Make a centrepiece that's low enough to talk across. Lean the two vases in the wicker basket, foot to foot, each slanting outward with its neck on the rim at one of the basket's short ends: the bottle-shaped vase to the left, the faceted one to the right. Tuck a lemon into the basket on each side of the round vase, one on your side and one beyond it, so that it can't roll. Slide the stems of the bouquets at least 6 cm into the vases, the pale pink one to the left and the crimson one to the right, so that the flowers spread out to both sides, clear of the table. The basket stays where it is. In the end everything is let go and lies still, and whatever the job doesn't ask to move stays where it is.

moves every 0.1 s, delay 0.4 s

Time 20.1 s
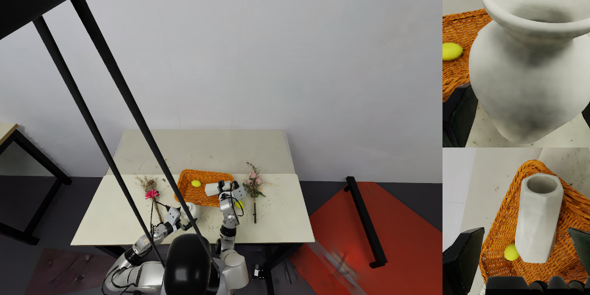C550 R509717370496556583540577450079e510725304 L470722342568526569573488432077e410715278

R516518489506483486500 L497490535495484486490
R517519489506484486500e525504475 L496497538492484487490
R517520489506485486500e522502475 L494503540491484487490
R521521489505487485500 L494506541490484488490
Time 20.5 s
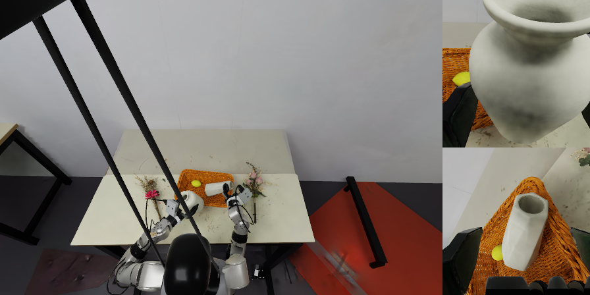C550 R515719367489546588560574469081e521728298 L470710351556512582582475448077e414720285

R517515492503492490500 L496503528494489492490
R517514492503492491500 L497502527494489492490
R519516491504490489500 L497501530493488490490
R525521489505488485500 L498502532490487488490
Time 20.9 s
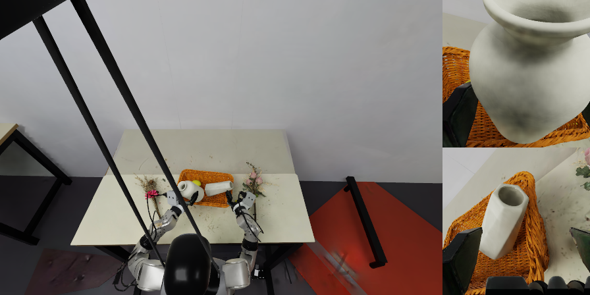C550 R520725364477541588576564490081e531729290 L468711364540514591585458469077e422723293

R523519491506487485500 L497505528488487488490
R521516493505487485500 L498505519486489488490
R519514494505487485500 L501504513486491488490
R515512495503486486500 L502503508485492489490
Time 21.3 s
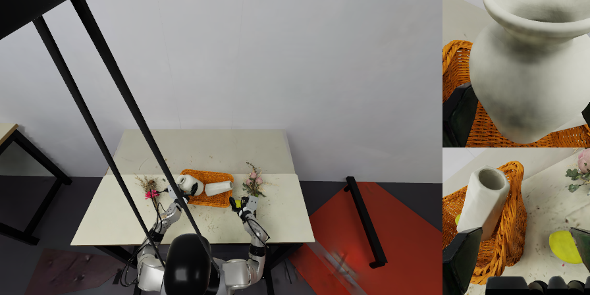C550 R525731361470540587585553505081e538728283 L466715374527521594584447487077e429724299

R514511497502486486500 L504503506485493488490
R512510498501485486500 L505503505484493488490
R511509499501485486500 L505503505484493488490
R511507499502486486500 L506503505484493488490
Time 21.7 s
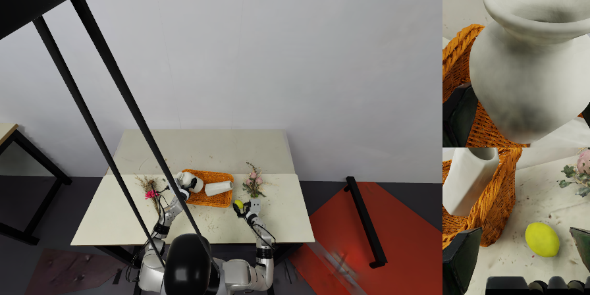C550 R529736359461541582590536525081e546723278 L464721380517537591576437511077e435723304

R511507499501487487500 L506503505485493488490
R511506499501488488500 L506503505485494489490
R511505500501489489500 L507502505487494490490
R510502500502494493500 L507496504493497493490e515492508
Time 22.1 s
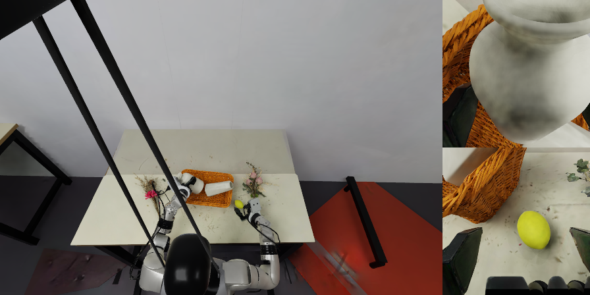C550 R530740358451547574587521544081e550719279 L463726381513554583565432534077e440722308

R511502500502494492500 L508495504495498494490e515493507
R511502501502492491500 L506493505495498495490
R511500501501494492500 L504494507494497496490
R510498501501499496500 L506495506494498495490
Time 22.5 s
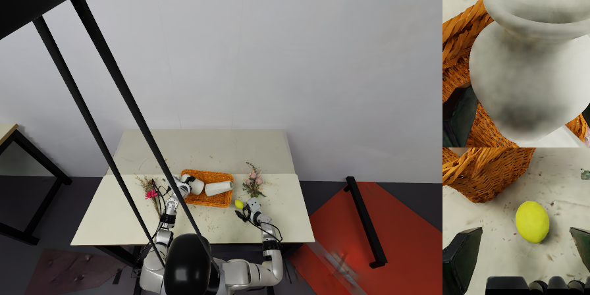C550 R531743357445553565580510559081e552715282 L463731382514569571551434554077e444719311

R510497501 L506496505494497495490
R510496502502503500500 L507496504494497495490
R509495502502503500500 L507492504497499497490
R509495502502503500500 L507489505
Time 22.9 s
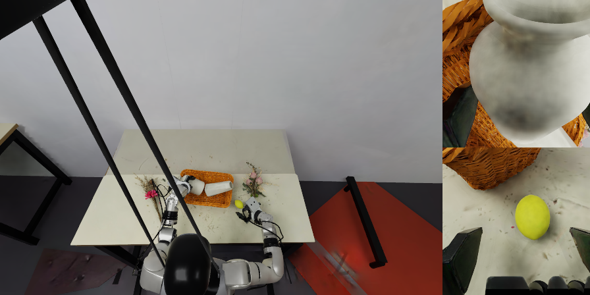C550 R531745357443557559574503567081e553714284 L463733382516575564544437564077e447717313

R508496501 L507487505504502500490
R505498501 L506486505505502500490
R503499501 L506486505505502500490
L506486505505502500490
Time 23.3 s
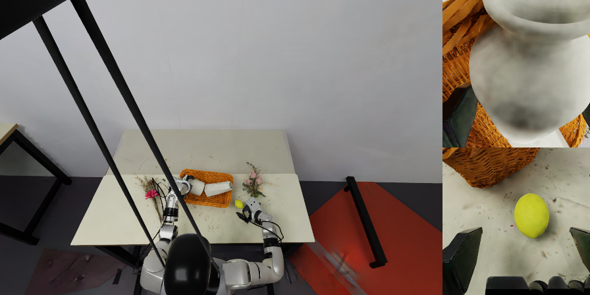C550 R532745357444557560574502567081e553714284 L464735382517581557537441572077e448715315

L506488504504502500490
L505491503503502500490
L503495501
L501498500
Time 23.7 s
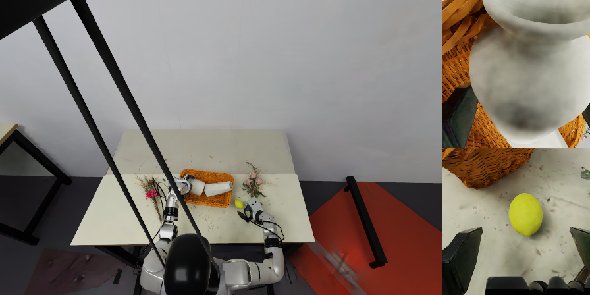C550 R533744357445557561575502566081e553714284 L464735383517580557537441572077e448714315

hold
hold
hold
hold
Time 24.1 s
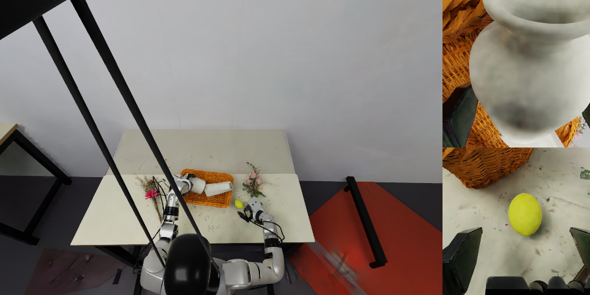C550 R533744357445557561575502566081e553714284 L465732384518579559538439570077e448713316

R497504504500499500479 L499504500
R494509509500499500479 L499507500498499501490
R488514514500500500487 L499510500
R485519515 L498512499497498501490
R486518515 L499509500
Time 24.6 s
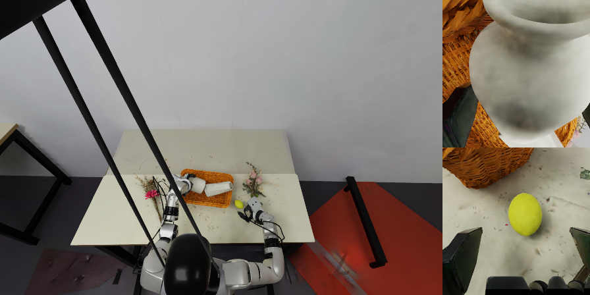C550 R533744358445557561575502566077e553714284 L465732384518578559538439569077e448713316

R488517514 L498510500
R491512509 L499508499498499501514
R492509506 L498507499498499501505e506501499
R495505503500499500460 L498505499e506501499
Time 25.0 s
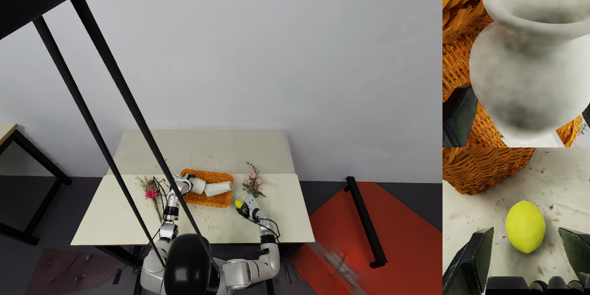C550 R529748362445556561575502566060e550716288 L465734384518579558538440570077e448713316

R495502502500499500460 L498504499
R496501501500499500474 L498504499
R495500500500498500483 L499504498
R495500501500499500484 L499504498
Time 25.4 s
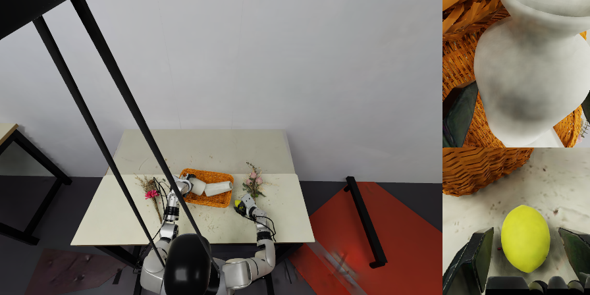C550 R527752365445557561576502565053e548717292 L465735384518579558536440571080e449714315

R495500501500499500484 L500503499
R496500500 L499502499
R498500500 L499502499
R499496500 L497496497501500500500
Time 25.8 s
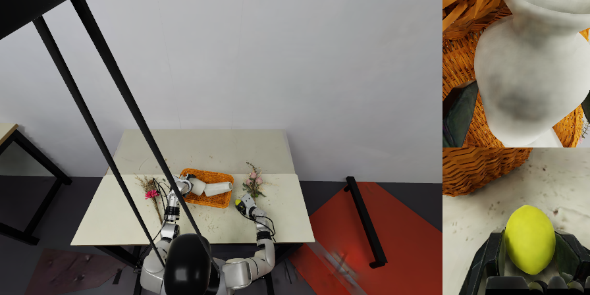C550 R527752366445557561576502566037e547718292 L465735384518580558536440571080e450714315

R500492500 L495492494502500499500
R499481497502499503490 L491483491506501497500
R500472495504500506490 L489477488508501495500
R498462489506499512490 L488468488513501495500
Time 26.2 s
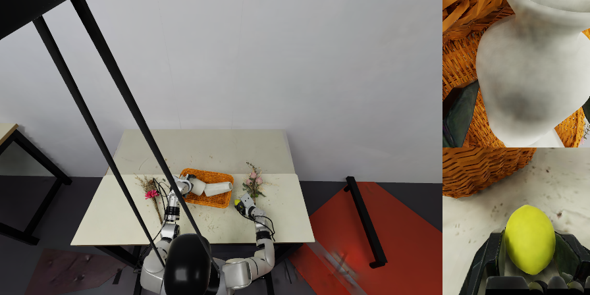C550 R526752366445557561575502566037e547718292 L465736384517580557537441572080e450714315

R496455486508499515490 L488462489517500495500
R494450484510498518490 L488463491519498499474e503511490
R491449484510498520490 L487467491519496502474e505511490
R483456488506499519490 L481479490518493507485
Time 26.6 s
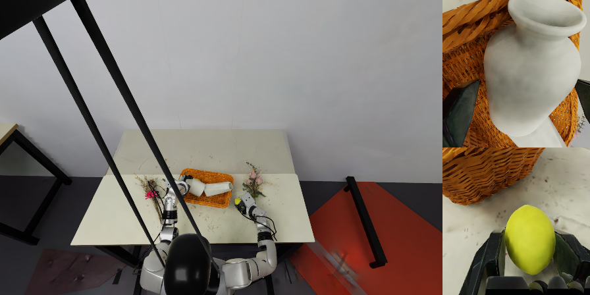C550 R526747364443554562574502567036e549717290 L461730380518576562536436568080e449717313

R476462492501499518490 L477489487517491511500
R467475498495499515490 L478498485515492512500
R462485501489499513490 L481502484514493512500
R466491502489499510490 L484503487511495510500
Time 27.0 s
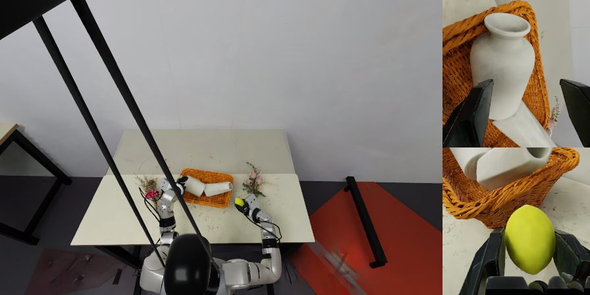C550 R524732359433537564572512568036e551716284 L457719377517561578534422553056e449722308

R465498501487498509490 L485504487509497510500
R463501503486499508490 L486507486506499511500
R461501503486498508490 L485510485504499511500
R460501503485498508490 L486511485501501512500
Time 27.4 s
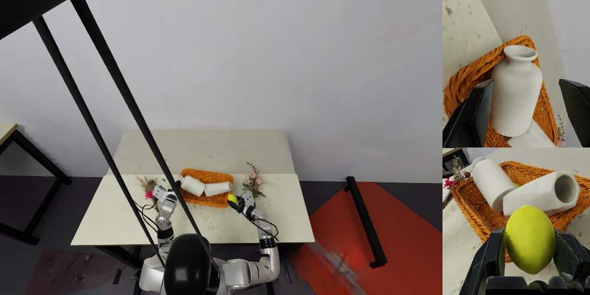C550 R513723359428528563569526568036e550717286 L449719372501549587540420544055e447728300

R460502503484498508490e473508527 L486513484499503512500
R461503503484498508490 L487514485497503512500
R462503503484498507490 L487516483494504512500
R463501504484499506490 L486518482492506513500
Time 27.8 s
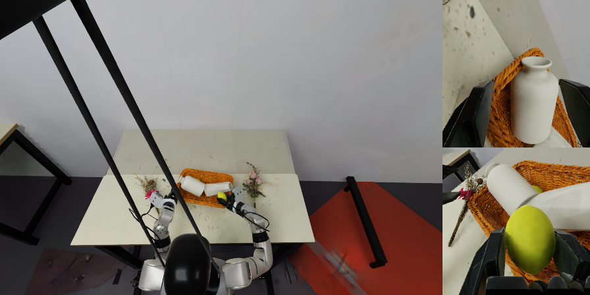C550 R500722361424531558565541563036e545719294 L443721367493542590549423540055e444732293

R467501503486498506490 L487517483493505511500
R469502502486499504490 L486519482492505512500
R469503504485500502490 L484521479491506514500
R469502503483500499490 L482522479490506515500
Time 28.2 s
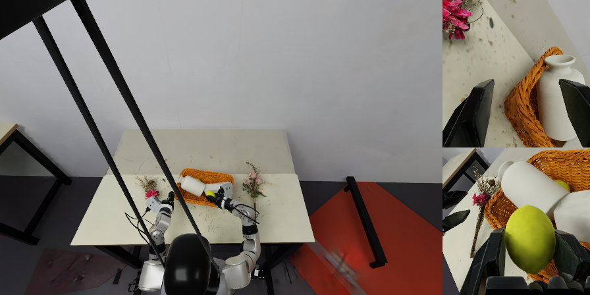C550 R486721362421534552561556556036e535721303 L438726361489545589562434542055e439733287

R476505503482502495490 L485520481491505513500
R485504500488501496490 L491512488495503507500
R489506500488501494490e493488511 L492510489496502506500
R490506501486502490490e492483513 L490511489495502507500
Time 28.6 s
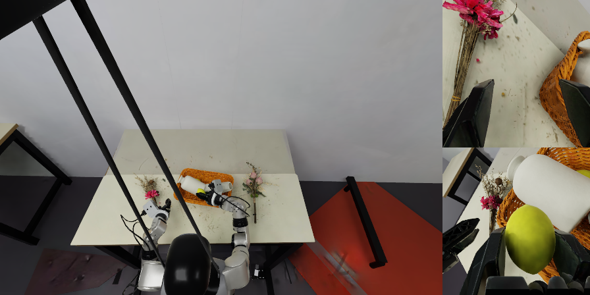C550 R475721364421540547560566545036e525720309 L433732355486552584575450543055e433733281

R489503499489500493490 L490510491496501506500
R489504498489501494490 L490508492496500505500
R490505500488501492490 L490508492496500504500
R490502500491501494490 L491507492497500504500
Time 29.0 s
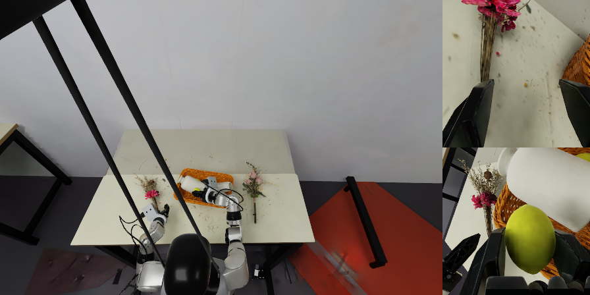C550 R471723366427554543567567532036e518716314 L431736351485556582582461542055e429732277

R491503499491501495490 L492507493497500503500
R491504499492501495490 L493507493497500503500
R490502500491501493490 L491508492497500504500
R491503500490501493490 L491508492497500504500
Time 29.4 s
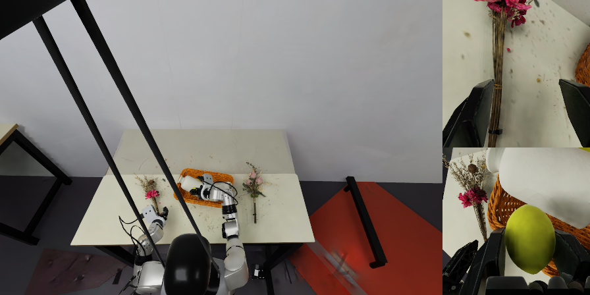C550 R469725367435566537575563521036e515710318 L429738349483558580585467541055e427731276

R491504500490501493490 L491507492497500505500
R491504500490501493490 L491507493497499505500
R494504499494501495490 L492506494497499503500
R496504499497500497490 L494504495
